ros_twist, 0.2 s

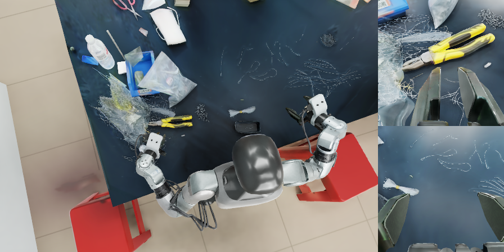R 243 -268 176, 72 35 -60, 41 -91 -4, 82. L 197 273 71, 71 -40 -58, -49 -87 0, 19. Camera 63 186 1041, 16 -3 -99, -12 -99 1

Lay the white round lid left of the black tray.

right_twist: {linear: {x: 0.000, y: 0.000, z: 0.000}, angular: {x: 0.00, y: 0.00, z: 0.00}}
right_gripper: {position: 0.082}
left_twist: {linear: {x: -0.069, y: 0.128, z: -0.001}, angular: {x: 0.08, y: 0.16, z: 0.43}}
left_gripper: {position: 0.020}
